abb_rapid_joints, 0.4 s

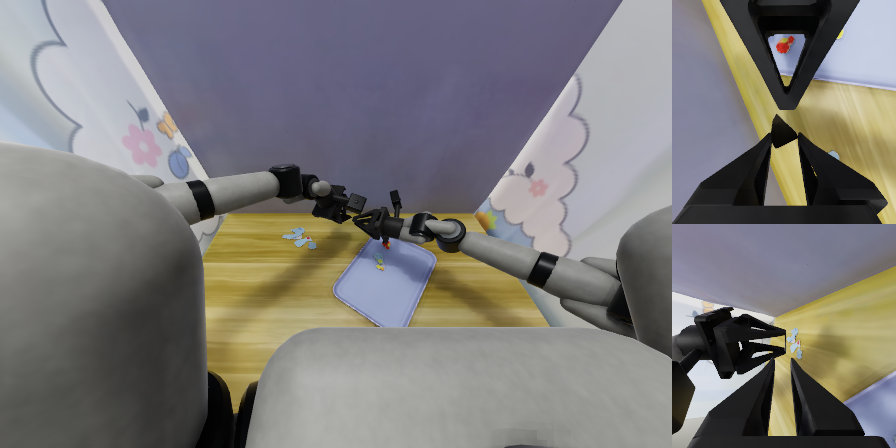R joints -22 50 -47 -111 105 16 -6, 502 2 116, 48 84 -26, 20 -39 -90, 19. L joints -52 45 -63 -103 -9 13 -51, 528 51 109, 20 -40 -90, -85 38 -36, 32. Torso joints 579. Base. Camera 64 61 560, 69 1 -72, 0 -100 -1
T_ROB_R: MoveAbsJ [-22.0,50.0,-47.4,-110.8,105.1,15.5,-6.2], vmax, fine, tool0;
T_ROB_R: g_MoveTo 18.8;
T_ROB_L: MoveAbsJ [-52.2,45.3,-62.5,-103.2,-9.4,12.5,-50.6], vmax, fine, tool0;
T_ROB_L: g_MoveTo 31.9;
Set_torso [579.4];
Set_base [0.0,0.0,0.0];

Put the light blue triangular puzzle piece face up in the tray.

T_ROB_R: MoveAbsJ [-22.6,46.6,-47.3,-107.5,104.2,16.3,-5.8], vmax, fine, tool0;
T_ROB_R: g_MoveTo 19.3;
T_ROB_L: g_MoveTo 26.1;
